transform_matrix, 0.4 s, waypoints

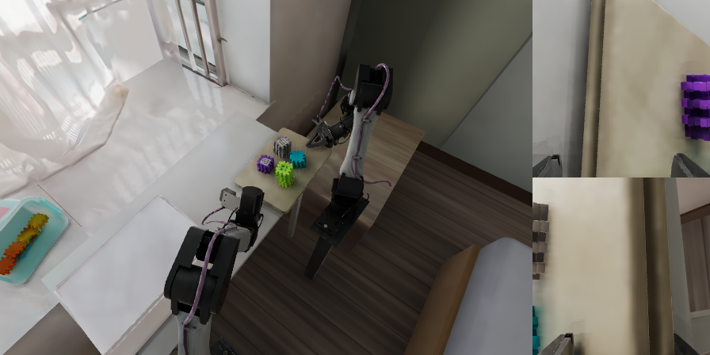R 230 -475 25, 50 70 -52, -5 -57 -82, 38. L 251 -154 42, 52 -64 -56, 15 -58 80, 45. Camera -88 171 861, 36 -42 -83, -76 -65 0
right matrix: 0.867 -0.054 0.495 0.230 -0.434 -0.570 0.698 -0.475 0.244 -0.820 -0.517 0.025; gripper: 0.038
left matrix: 0.838 0.152 0.525 0.251 0.507 -0.576 -0.642 -0.154 0.204 0.803 -0.559 0.042; gripper: 0.045

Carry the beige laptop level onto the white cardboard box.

right matrix: 0.881 -0.111 0.459 0.229 -0.435 -0.571 0.697 -0.475 0.185 -0.814 -0.551 0.027; gripper: 0.000
left matrix: 0.838 0.153 0.524 0.249 0.507 -0.576 -0.641 -0.162 0.204 0.803 -0.560 0.040
